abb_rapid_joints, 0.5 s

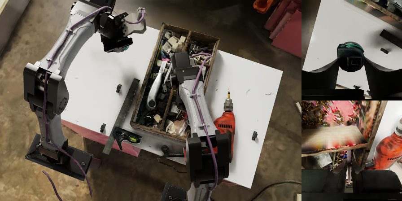R joints 28 114 87 -66 15 23, 301 -126 62, 6 -25 -97, 8 -96 25, 10. L joints -3 117 104 -63 24 56, 431 189 121, 21 -41 -89, -88 -47 1, 57. Camera 55 -72 1112, 22 8 -97, 35 -94 0
T_ROB_R: MoveAbsJ [27.8,113.9,86.6,-66.2,14.7,22.8], vmax, fine, tool0;
T_ROB_R: g_MoveTo 9.7;
T_ROB_L: MoveAbsJ [-2.7,117.1,104.4,-62.8,23.5,56.0], vmax, fine, tool0;
T_ROB_L: g_MoveTo 57.0;

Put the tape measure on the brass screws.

T_ROB_R: MoveAbsJ [32.3,115.7,101.6,-76.5,14.7,28.2], vmax, fine, tool0;
T_ROB_R: g_MoveTo 0.0;
T_ROB_L: MoveAbsJ [-2.7,117.6,104.8,-63.2,23.4,56.0], vmax, fine, tool0;
T_ROB_L: g_MoveTo 16.3;
